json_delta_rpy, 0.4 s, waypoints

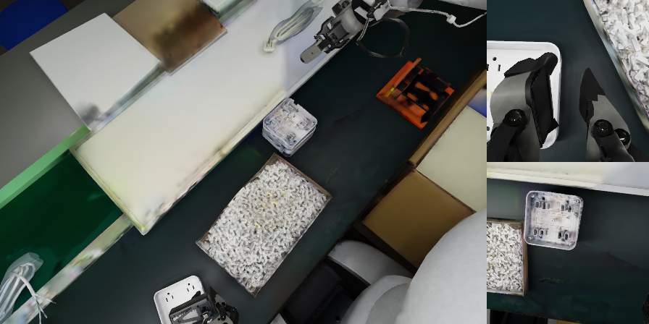R 439 -256 306, 46 11 -88, 10 -99 -7, 120. L 279 224 82, 74 -28 -62, -35 -94 0, 15. Camera 254 143 767, 24 -25 -94, -72 -69 0

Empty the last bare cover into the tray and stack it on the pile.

{"right": {"position": {"x": -0.2, "y": -1.0, "z": -0.6}, "rotation": {"roll": -0.3, "pitch": -0.4, "yaw": -0.5}, "grip": 1.00}, "left": {"position": {"x": -1.2, "y": 12.8, "z": 0.0}, "rotation": {"roll": 0.2, "pitch": -0.1, "yaw": 1.1}, "grip": 0.13}}
